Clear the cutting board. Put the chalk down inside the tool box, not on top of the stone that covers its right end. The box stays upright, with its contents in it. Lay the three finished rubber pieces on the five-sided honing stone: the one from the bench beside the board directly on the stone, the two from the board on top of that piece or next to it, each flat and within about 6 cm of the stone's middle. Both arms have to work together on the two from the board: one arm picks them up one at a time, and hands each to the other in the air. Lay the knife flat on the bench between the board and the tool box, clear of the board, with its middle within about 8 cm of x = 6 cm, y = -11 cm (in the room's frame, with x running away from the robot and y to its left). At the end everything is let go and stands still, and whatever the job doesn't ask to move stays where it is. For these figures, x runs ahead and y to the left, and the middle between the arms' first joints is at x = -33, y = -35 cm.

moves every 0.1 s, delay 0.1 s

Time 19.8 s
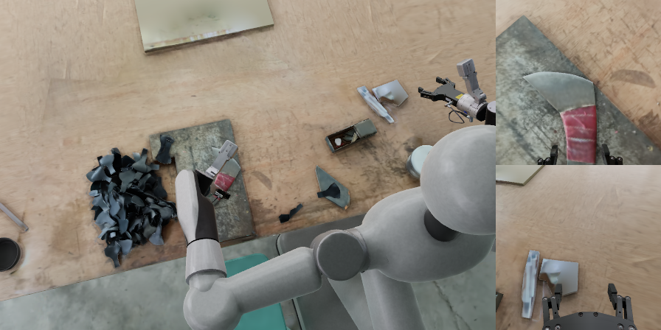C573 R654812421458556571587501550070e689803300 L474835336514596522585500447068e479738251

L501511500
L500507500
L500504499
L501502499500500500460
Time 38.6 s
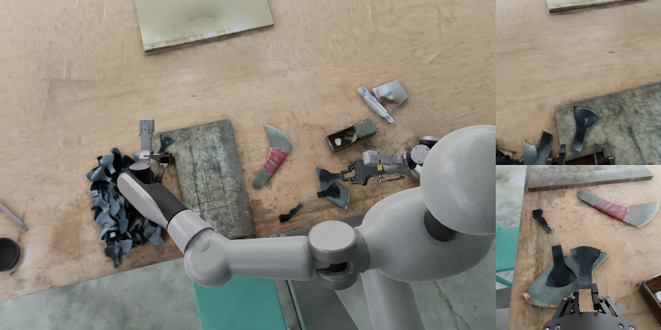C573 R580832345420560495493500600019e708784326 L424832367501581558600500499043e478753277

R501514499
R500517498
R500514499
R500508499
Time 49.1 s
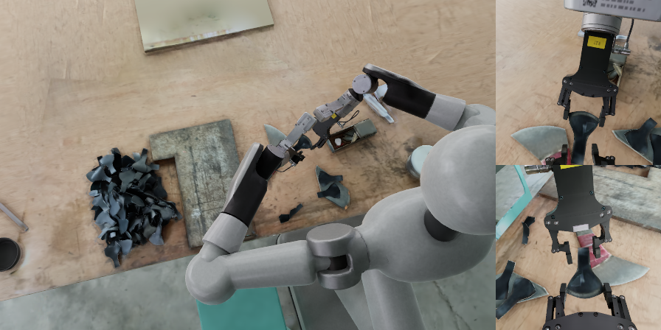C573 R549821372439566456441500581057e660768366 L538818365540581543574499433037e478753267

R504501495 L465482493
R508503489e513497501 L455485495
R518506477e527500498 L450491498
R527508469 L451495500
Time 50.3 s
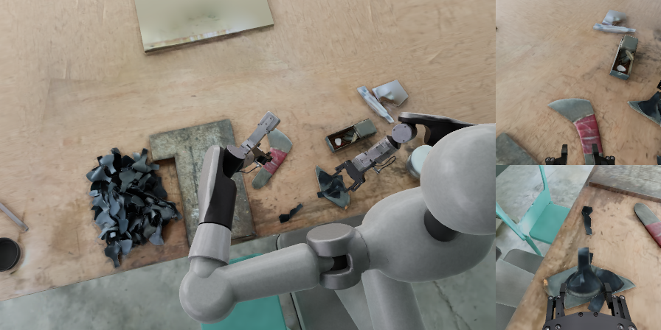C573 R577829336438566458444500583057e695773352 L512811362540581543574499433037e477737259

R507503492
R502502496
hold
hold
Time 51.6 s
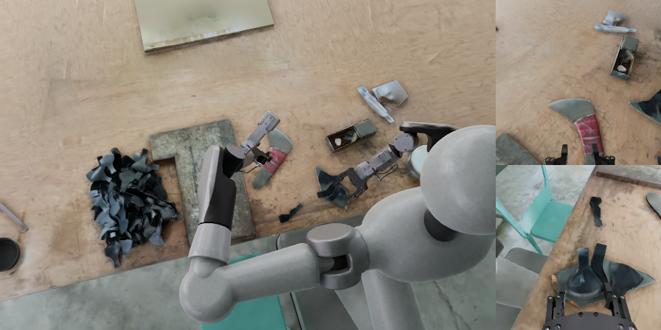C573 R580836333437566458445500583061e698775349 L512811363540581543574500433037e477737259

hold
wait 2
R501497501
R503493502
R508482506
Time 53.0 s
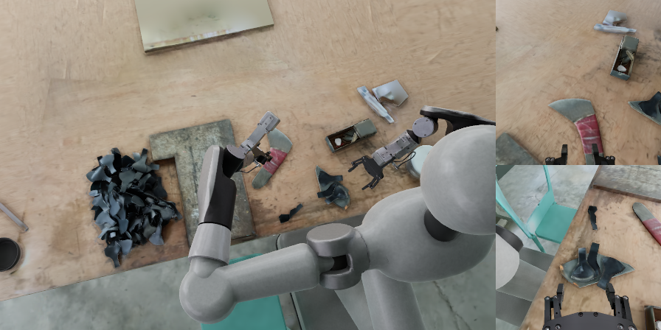C573 R588819338437566458445501583065e706765348 L512811363540581543574500433037e477737259

hold
hold
hold
hold
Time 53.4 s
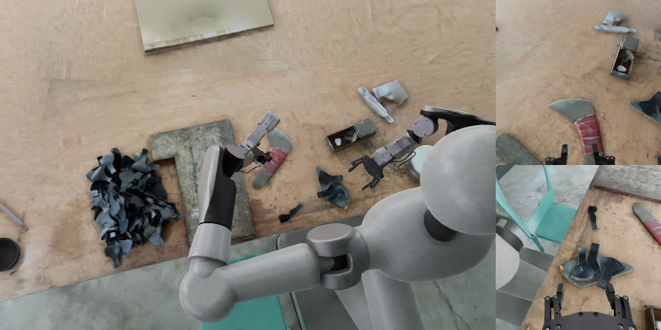C573 R588819338437566458445500583065e706765348 L512811363540581543574500433037e477737259

hold
hold
hold
hold
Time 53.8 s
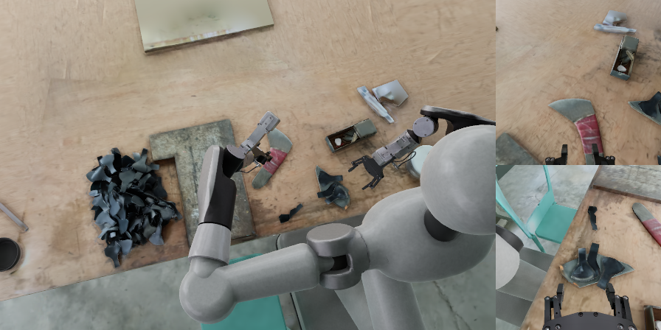C573 R588819339437566458445500583065e706765348 L512811363540581543574500433037e477737259

hold
hold
hold
hold
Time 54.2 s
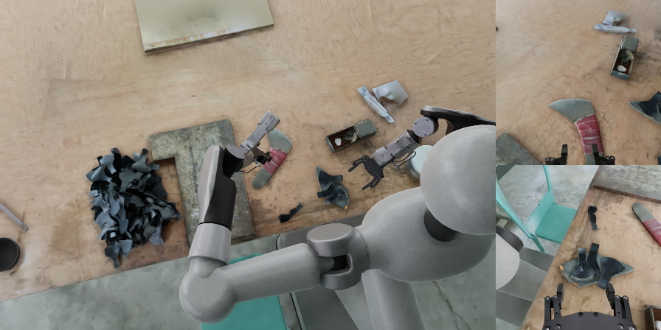C573 R588819339437566458445500583065e706765348 L512811363540581543574500433037e477737259

done
